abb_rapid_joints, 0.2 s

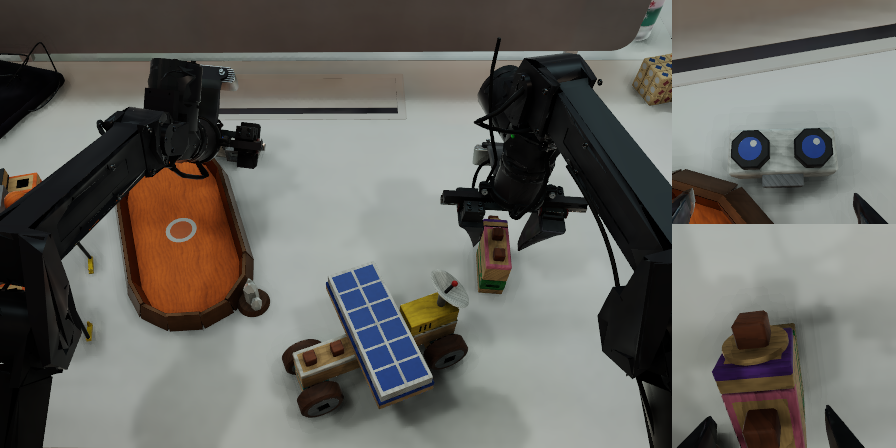R joints 13 142 140 -90 -3 16, 454 -195 67, -6 3 -100, -9 -100 -2, 55. L joints -10 143 125 -25 0 1, 644 180 62, 70 -14 -70, -19 -98 1, 79. Camera -1 3 698, 61 1 -79, 0 -100 -2
T_ROB_R: MoveAbsJ [13.0,141.7,139.8,-89.9,-2.7,16.2], vmax, fine, tool0;
T_ROB_R: g_MoveTo 54.7;
T_ROB_L: MoveAbsJ [-10.3,142.6,125.4,-25.4,0.3,0.6], vmax, fine, tool0;
T_ROB_L: g_MoveTo 79.3;

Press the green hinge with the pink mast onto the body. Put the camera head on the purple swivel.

T_ROB_R: MoveAbsJ [13.2,142.6,136.7,-87.5,-2.6,16.4], vmax, fine, tool0;
T_ROB_R: g_MoveTo 55.3;
T_ROB_L: MoveAbsJ [-10.4,146.2,129.8,-26.1,0.4,0.7], vmax, fine, tool0;
T_ROB_L: g_MoveTo 79.4;
